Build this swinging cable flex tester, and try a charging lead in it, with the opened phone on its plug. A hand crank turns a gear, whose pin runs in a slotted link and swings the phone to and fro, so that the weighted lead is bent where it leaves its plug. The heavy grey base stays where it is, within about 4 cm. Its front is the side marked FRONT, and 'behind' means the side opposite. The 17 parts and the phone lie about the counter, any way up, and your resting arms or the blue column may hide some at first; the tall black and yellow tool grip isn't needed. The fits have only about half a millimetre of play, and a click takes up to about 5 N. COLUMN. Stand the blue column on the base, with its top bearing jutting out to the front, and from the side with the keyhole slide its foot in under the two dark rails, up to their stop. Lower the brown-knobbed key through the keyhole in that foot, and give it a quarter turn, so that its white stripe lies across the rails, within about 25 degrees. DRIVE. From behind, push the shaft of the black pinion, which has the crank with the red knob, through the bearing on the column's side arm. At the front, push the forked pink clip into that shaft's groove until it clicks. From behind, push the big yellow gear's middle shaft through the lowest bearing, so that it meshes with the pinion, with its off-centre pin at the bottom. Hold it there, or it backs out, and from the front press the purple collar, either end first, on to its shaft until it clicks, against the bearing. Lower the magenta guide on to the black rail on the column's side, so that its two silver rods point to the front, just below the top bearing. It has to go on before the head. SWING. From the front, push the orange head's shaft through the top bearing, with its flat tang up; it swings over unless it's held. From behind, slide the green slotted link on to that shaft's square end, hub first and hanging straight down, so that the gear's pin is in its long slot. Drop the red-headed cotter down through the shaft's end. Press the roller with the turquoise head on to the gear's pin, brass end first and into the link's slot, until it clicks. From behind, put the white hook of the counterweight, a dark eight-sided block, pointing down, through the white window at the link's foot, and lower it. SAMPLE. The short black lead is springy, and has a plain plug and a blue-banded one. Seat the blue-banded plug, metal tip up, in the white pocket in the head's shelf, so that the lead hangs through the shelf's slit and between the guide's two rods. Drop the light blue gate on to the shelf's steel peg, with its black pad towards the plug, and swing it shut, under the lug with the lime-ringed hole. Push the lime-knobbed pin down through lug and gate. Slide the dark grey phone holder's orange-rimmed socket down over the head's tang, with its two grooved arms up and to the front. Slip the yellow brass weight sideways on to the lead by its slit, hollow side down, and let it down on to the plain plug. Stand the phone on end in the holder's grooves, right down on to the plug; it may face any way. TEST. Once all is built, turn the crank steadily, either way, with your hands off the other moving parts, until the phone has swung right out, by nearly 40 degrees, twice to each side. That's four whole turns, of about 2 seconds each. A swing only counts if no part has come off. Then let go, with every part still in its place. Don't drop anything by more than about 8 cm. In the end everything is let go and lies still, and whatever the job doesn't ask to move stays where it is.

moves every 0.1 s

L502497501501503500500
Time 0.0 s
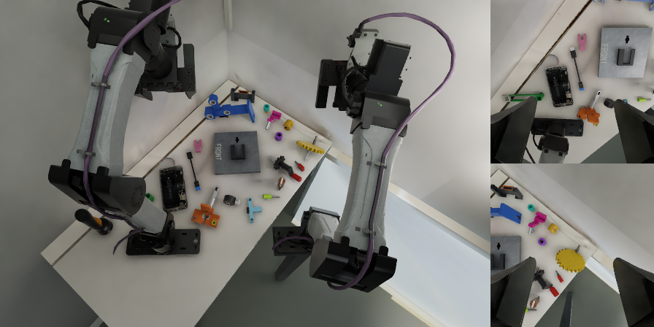C562 R555633370497554584600502502087 L455634368499588547600499503087

L503495501503506500500
L507492505504513500460
L511490509506519500460
L515491516506524501475
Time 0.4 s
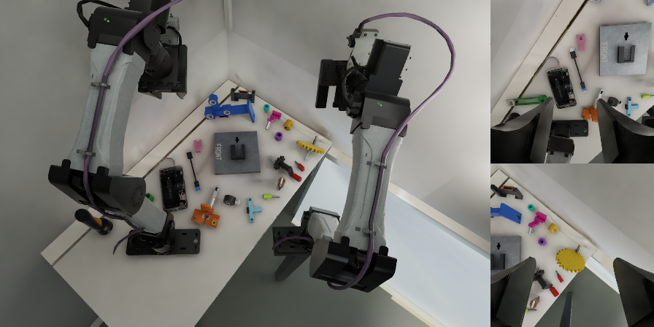C562 R555633370497554584600502502087 L456634368503588548600500494048

L517493522506527503500
L519499528505529504500
L520504529504530505500
L522508530503530506500
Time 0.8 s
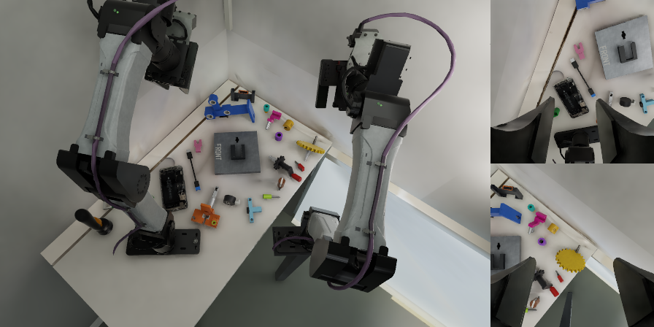C562 R555633370497554584600502502087 L459636376510588546595504470046

L523509530503530506500
L524511531503530506500
L524514531503530505500
L524517531502530505500
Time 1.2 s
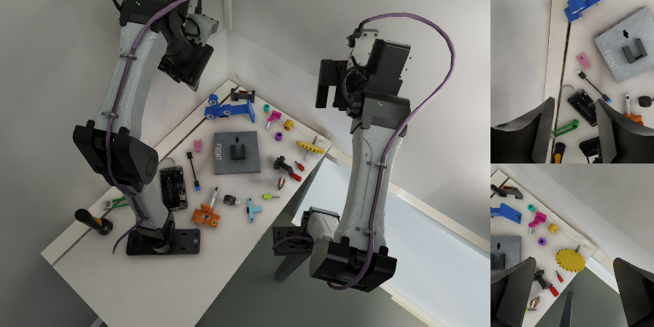C562 R555633370497554584600502502087 L464642385516590540584509447046

L524519530502531505500
L525521530502531505500
L525524529501531505500
L525526528501530504500
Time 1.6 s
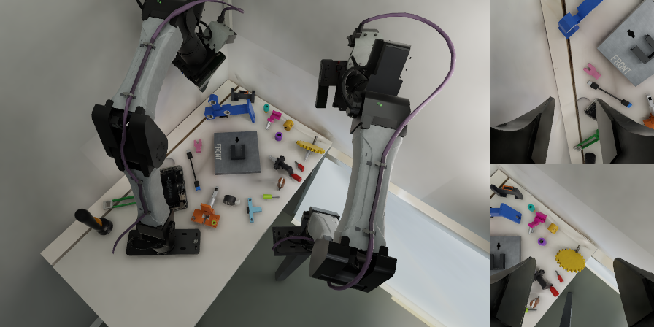C562 R555633370497554584600502502087 L469652393520592532567512426046

L525529527500530504500
L520519519501523502500
L520519518500523502500
L521522517500524501500
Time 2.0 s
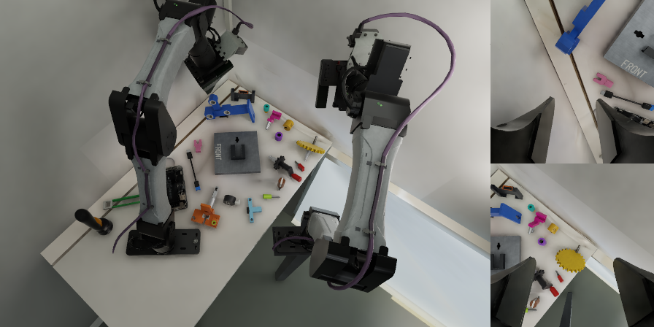C562 R555633370497554584600502502087 L472661400522594526549512414046

L519519514500520501500
L520528511497521501500
L521531512497522501500
L520527511498520500500
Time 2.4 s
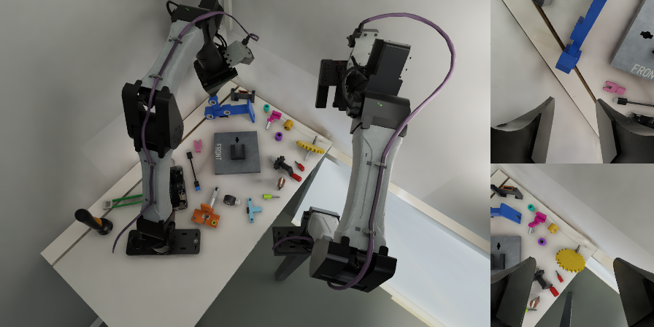C562 R555633370497554584600502502087 L476670404523596518533510406046

L521531510497521500500
L521533509497522500500
L521531508497521500500
L520532505496519500500
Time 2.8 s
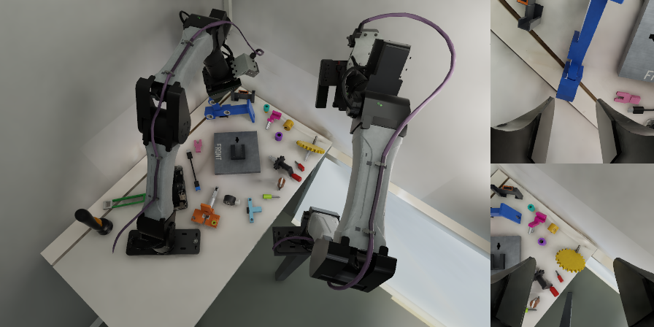C562 R555633370497554584600502502087 L479681407523597510517506402046

L518528503496518499500
L517523502497516498500
L515520501497514498500
L514517500497512498500
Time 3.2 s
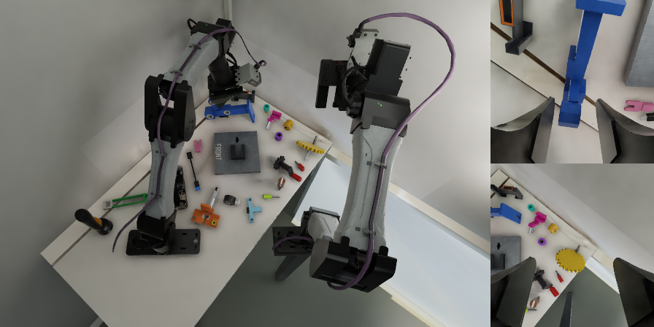C562 R555633370497554584600502502087 L481688408523597504505503400046

L513512499498509498500
L513510498498508498500
L512509497497508498500
L512512496496508498500
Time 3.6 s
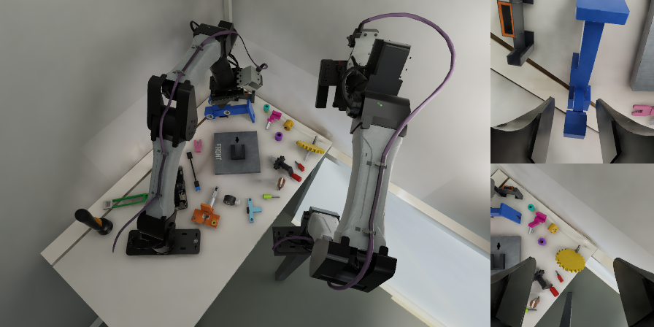C562 R555633370497554584600502502087 L482691410524597503500503400046

L511514495496507499500
L511513494495507499500
L511511494496507499500
L510509494496506498500
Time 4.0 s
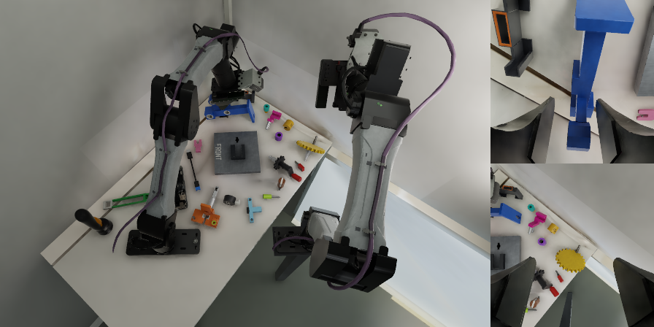C562 R555633370497554584600502502087 L483694410524597501496502400046

L508507493496505498500
L508505493496504498500
L507505493496504499500
L507505493496503499500
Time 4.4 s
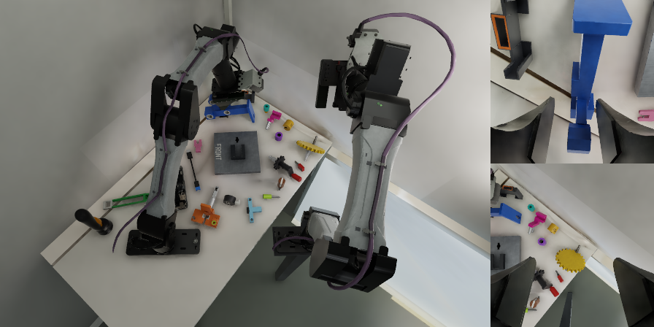C562 R555633370497554584600502502087 L484694410525597501495502400046

L507505493497503499500
L506504493497503499500
L504502493497502500500
L501502494
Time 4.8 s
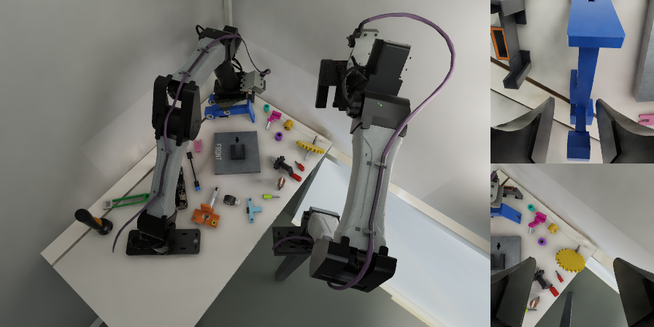C562 R555633370497554584600502502087 L486695410526597499493501400046

L499501496
L498500497
L499499499
hold
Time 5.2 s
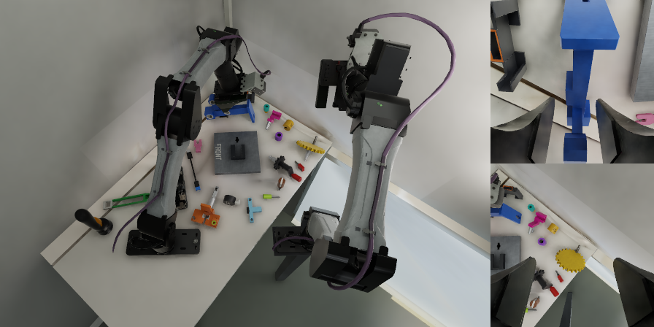C562 R555633370497554584600502502087 L486695409525597497492499400046

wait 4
L500504500
L501508500
L502515499501500499500
L502522499
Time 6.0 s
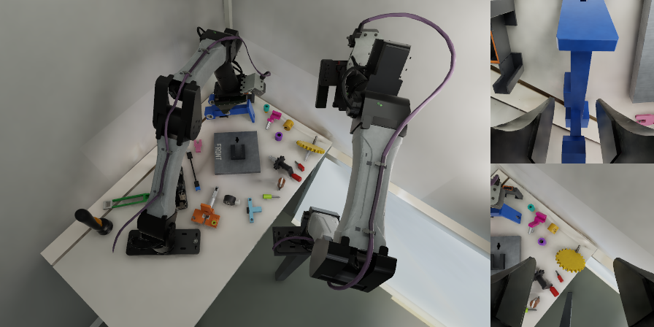C562 R555633370497554584600502502087 L485698407525597495492497400046

L503523501
L505514507505500498500
L506509509505500497500
L505507507505500498500
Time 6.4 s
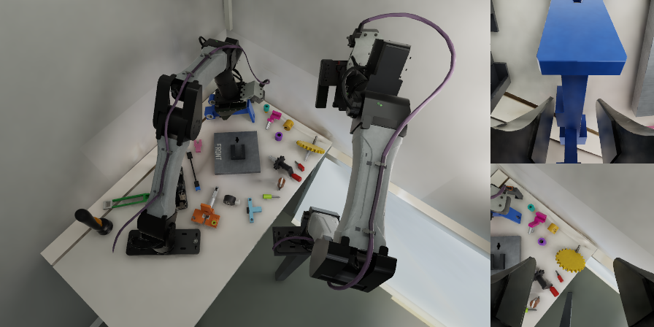C562 R555633370497554584600502502087 L485703407525597495492497400046

L504504506504500498500
L503504504503500498500
L503501504503500498500
L503501503503500499500
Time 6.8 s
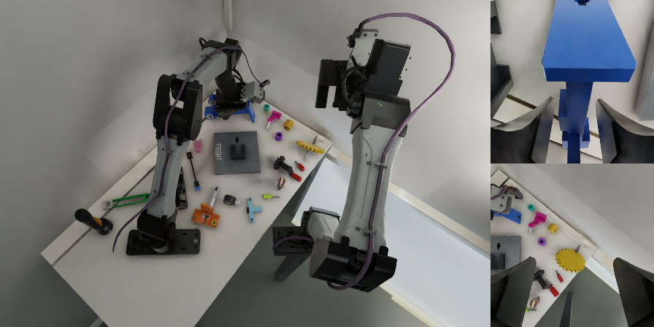C562 R555633370497554584600502502087 L486704408525597496492498400046

L503501503
L502501502
L502499502502500499464
L501496503502500499464
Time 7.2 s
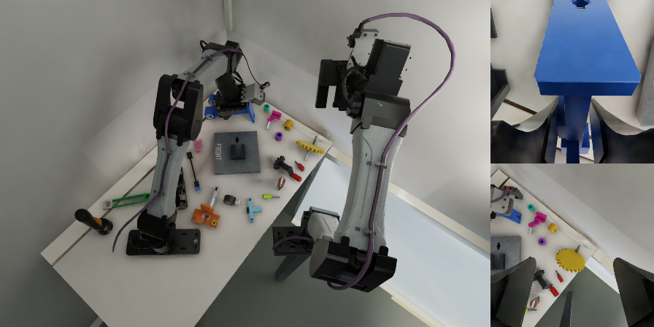C562 R555633370497554584600502502087 L486706407525597496492498400028

L502494504502500499479
L501494503502500499487
L501494503502500499487
L501494503502500499487
L501487502
L501480501
L501468502
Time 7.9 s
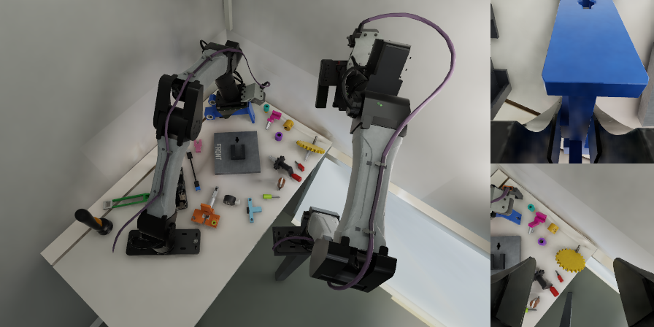C562 R555633370497554584600502502087 L486705408525597497492499400024

L501457501
L500462499
L497476493
L495487489496500501490
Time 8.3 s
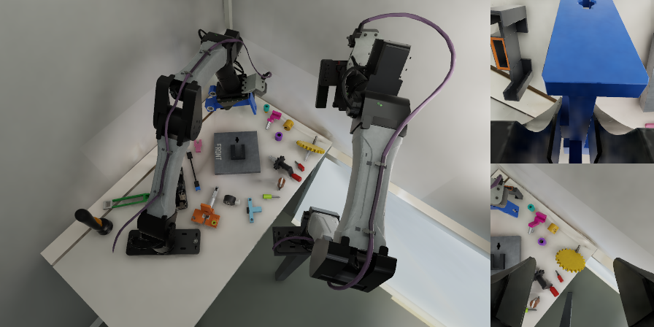C562 R555633370497554584600502502087 L487698410527596500492502400024

L496489490496500501490
L497489492
L498489494
L498492495
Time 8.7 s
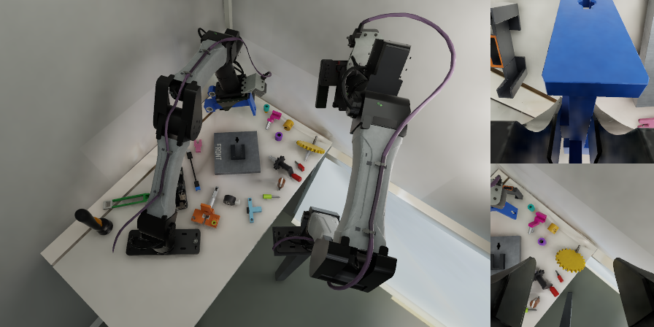C562 R555633370497554584600502502087 L486697409526597498492500400024

L498494497
L499495498
L500495500
L500496501
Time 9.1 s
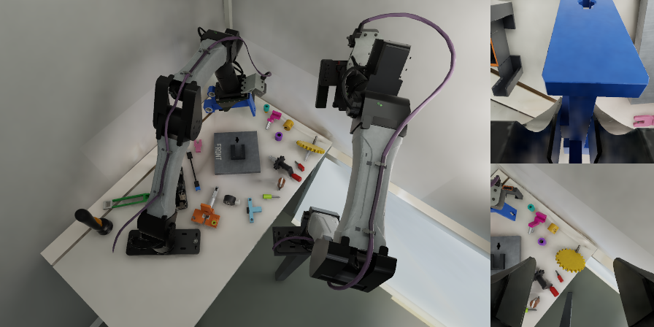C562 R555633370497554584600502502087 L486696408526597496492498400024

L500497502
L500498502
hold
hold
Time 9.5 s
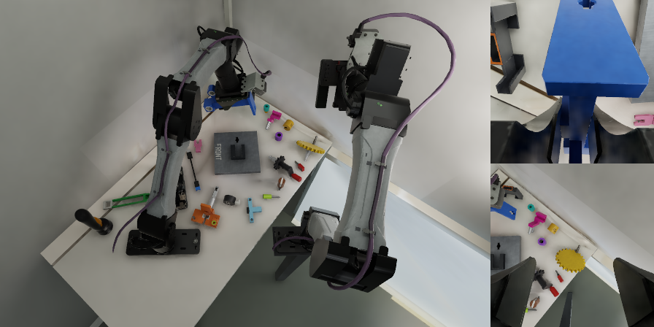C562 R555633370497554584600502502087 L486695408526596497492499400024

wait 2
L500497499503501502490
L500494497505502504490
L500488492509505509490
L500485490514507513490
L500485489517508516490
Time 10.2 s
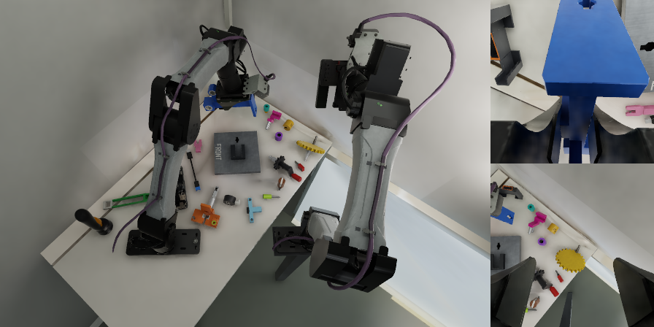C562 R555633370497554584600502502087 L487689403521598501487504401024

L499486491520509518490
L497488494521508519490
L495491495522508520490
L495493495523507520490
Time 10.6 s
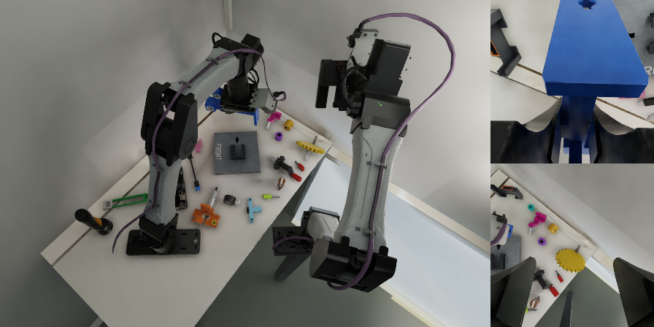C562 R555633370497554584600502502087 L489684395507599513474515404024

L495493495524507520490
L495492495524507520490
L496491496525507519490
L496491495525507519490
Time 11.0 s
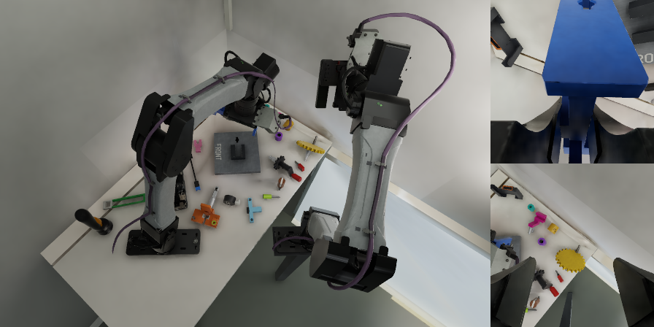C562 R555633370497554584600502502087 L490681387493595529461524411024

L496491494526507519490
L496490495526506520490
L496490495527506519490
L496489496527506519490
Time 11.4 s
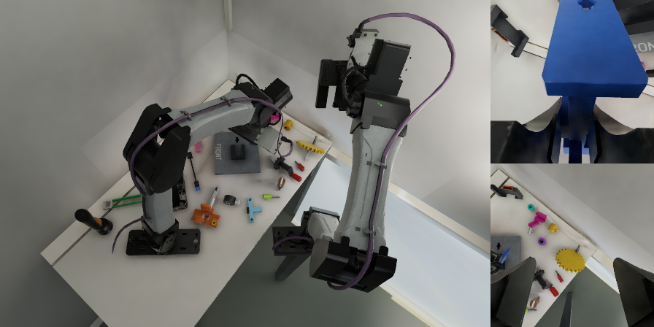C562 R555633370497554584600502502087 L491680380482587545447530421024

L495488495527506519490
L496488502523503515490
L496488503523503514490
L495488503522502513490
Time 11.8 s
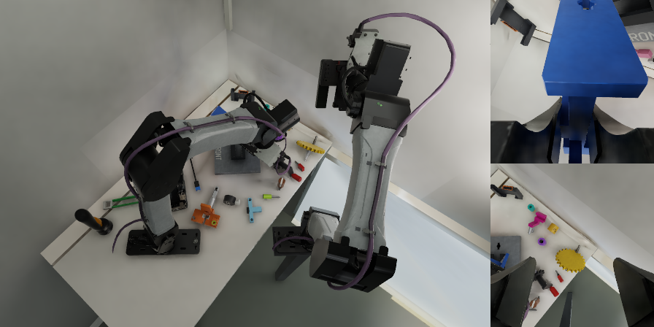C562 R555633370497554584600502502087 L491678376476578558437533430024

L495489500521503513490
L496488500520503513490
L496488501520503512490
L496488501520503512490
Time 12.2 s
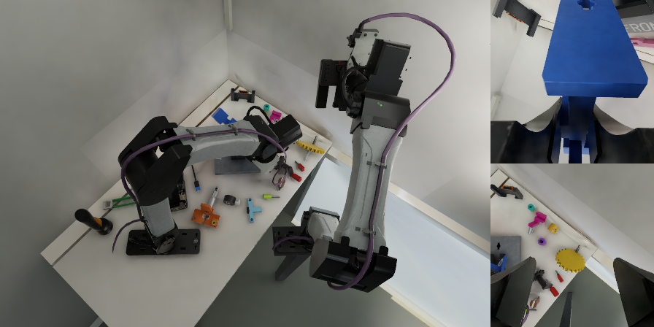C562 R555633370497554584600502502087 L491677373473569567430534437024

L496488501519502512490
L497488502519502511490
L497487502518502511490
L496489503516501509490
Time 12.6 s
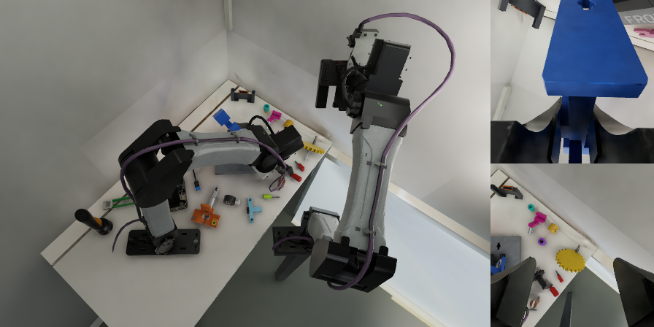C562 R555633370497554584600502502087 L492676372471562573425533442024

L496490504514500507490
L496490505512499505490
L495491504511498505490
L495492504511498505490
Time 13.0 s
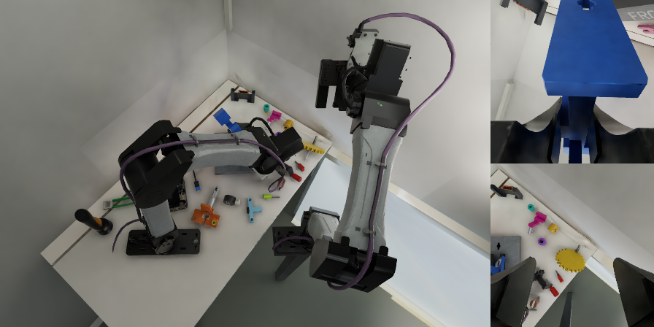C562 R555633370497554584600502502087 L492675372471560575425534444024

L495492504511499505490
L496494503510499505490
L497494503508499504490
L498493503506499503490
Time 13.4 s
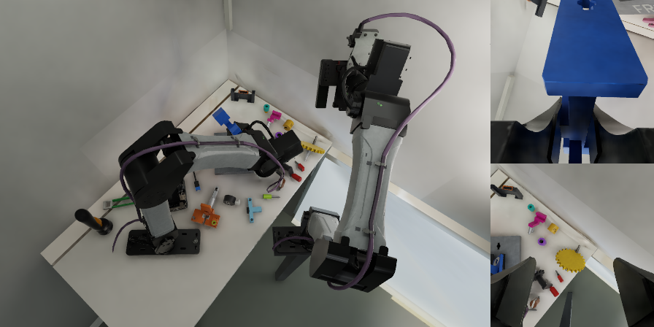C562 R555633370497554584600502502087 L491674373470555578424536446024

L498496503504499503490
L498499501502499503490
hold
L499503500
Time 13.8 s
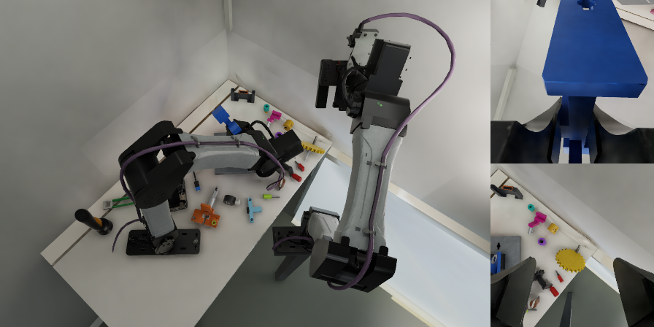C562 R555633370497554584600502502087 L491673373468551580424537446024

L500504500
L500504500
L500503500
L501502500
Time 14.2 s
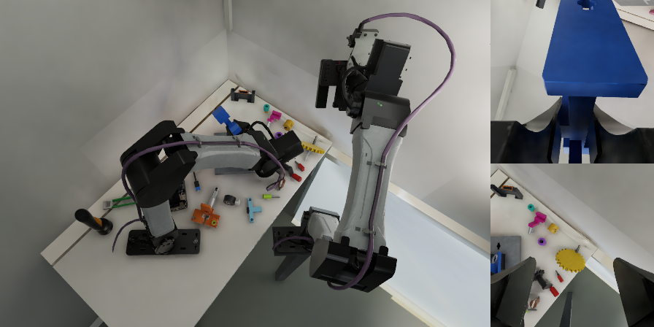C562 R555633370497554584600502502087 L491673373468551580424536446024

hold
hold
hold
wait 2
R492495499500499499500
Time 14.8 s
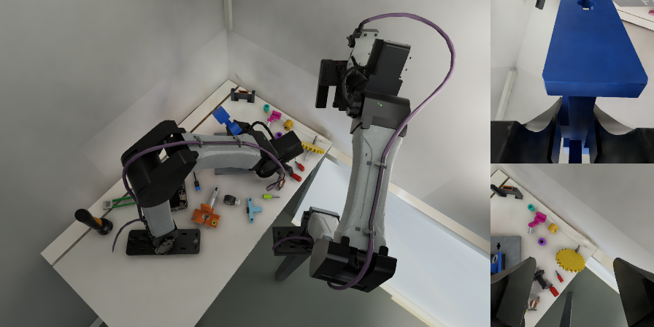C562 R554633370497554584600502502087 L491674373467551580423535446024

R484490497500498499500
R472487496499494498477
R466482494498493498477
R468482495498494498485
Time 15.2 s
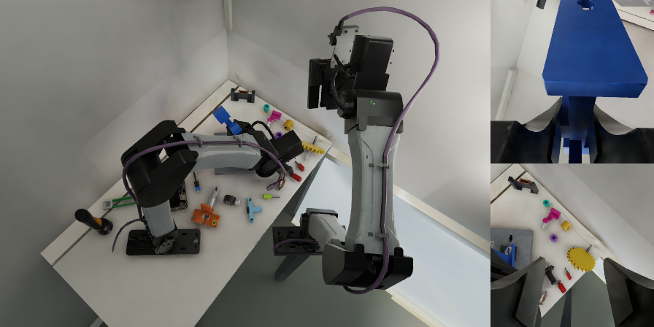C562 R544631370489555583599500513065 L491673373468551580424536446024

R467489496496494497500
R467496496494493497500
R465499497494492496500
R466499498494493496500
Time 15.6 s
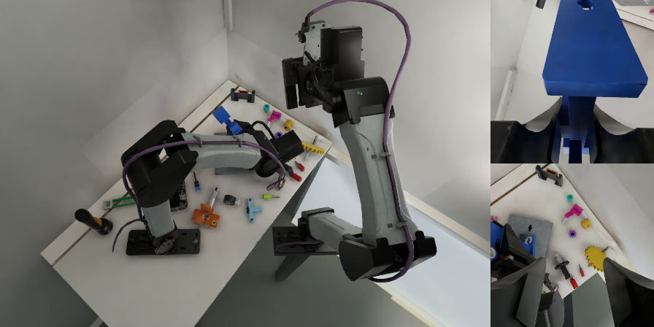C562 R529631368479561577596498527064 L491673373467551580424535446024

R465500499494493495500
R465501500493493495500
R465503501493493493500
R466505501493494492500
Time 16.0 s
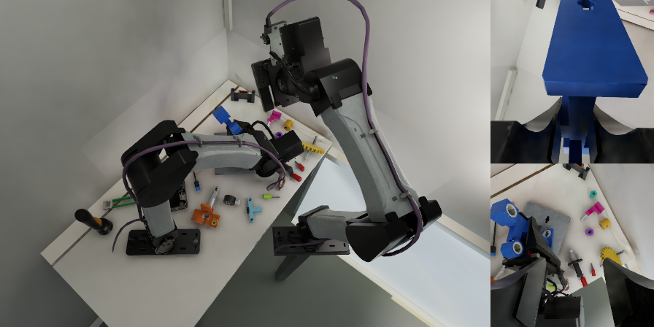C562 R515633368473568568591495541064 L491673373467551580424535446024

R466506501493494492500
R467509502494496491500
R468510503494497490500
R467511503494497489500
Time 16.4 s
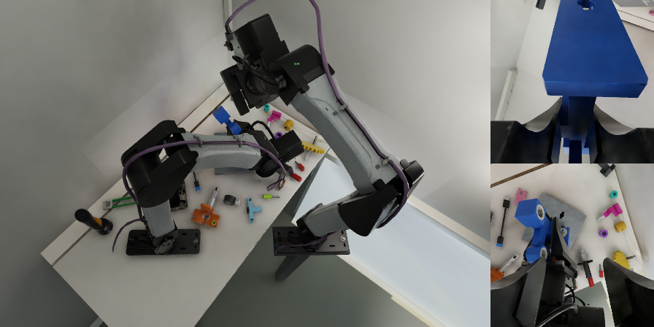C562 R501637368473575560586490551064 L491673373468551579424535446024

R469513504495498488500
R470516505495499486500
R474517504496500486500
R485511504498502489500
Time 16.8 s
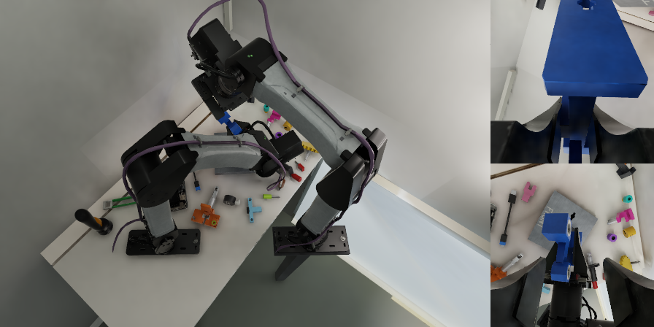C562 R488644369480582554580482557064 L491674373468551579424535446024

R492511503498503489500
R495509503499504489500
R493509504499503489500
R493512502499502489500
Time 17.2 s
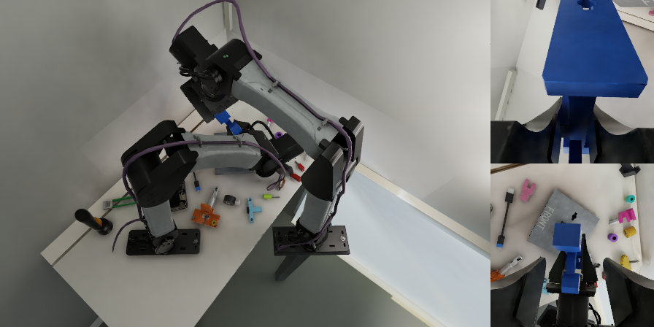C562 R483648370487584553579476557064 L491674373468551579424535446024

R497510502499503490500
R500506502500503492500
R501503502500503492500
R502504501500503492500
